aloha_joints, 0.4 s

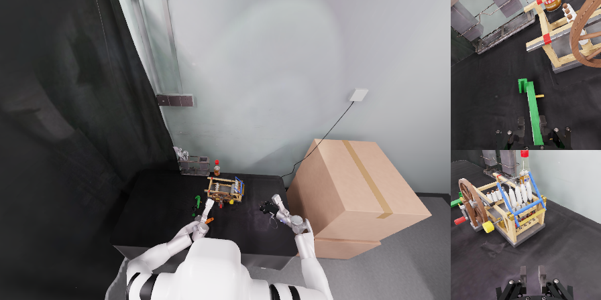R joints 5 49 -8 -91 31 18 42, 504 -259 127, 63 65 -42, 72 -70 0, 17. L joints -22 31 57 -105 -51 44 69, 480 162 60, 82 23 -53, -7 -87 -48, 22. Camera -54 -29 1213, 69 3 -73, 7 -100 3
[-0.385, 0.540, 0.999, -1.839, -0.891, 0.771, 1.202, 0.31, 0.094, 0.854, -0.133, -1.595, 0.548, 0.309, 0.730, 0.24]

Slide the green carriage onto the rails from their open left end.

[-0.342, 0.439, 0.967, -1.757, -0.819, 0.742, 1.250, 0.32, 0.094, 0.854, -0.133, -1.595, 0.548, 0.309, 0.730, 0.24]
